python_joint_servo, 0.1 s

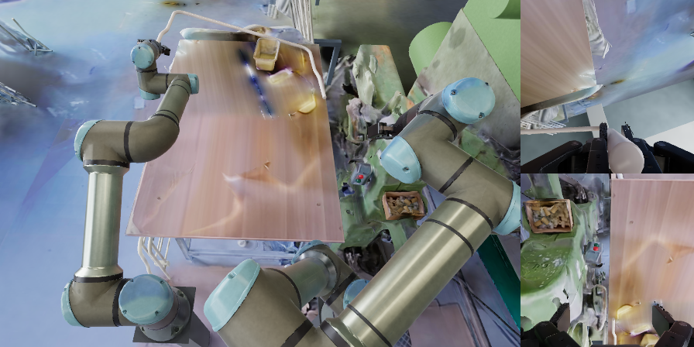R joints 44 -127 111 -96 -70 -42, 374 -337 462, 48 1 -88, 0 100 1, 88. L joints 91 -27 43 -170 -84 18, 1032 462 263, 89 14 -44, 1 95 31, 18. Camera -167 2 1084, 56 0 -83, 3 -100 2
right.servo_j([0.764, -2.217, 1.944, -1.668, -1.217, -0.726])
right.gripper.move(0.088)
left.servo_j([1.594, -0.466, 0.753, -2.974, -1.465, 0.308])
left.gripper.move(0.018)

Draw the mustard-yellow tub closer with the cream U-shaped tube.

left.servo_j([1.604, -0.447, 0.750, -2.984, -1.479, 0.290])
left.gripper.move(0.000)
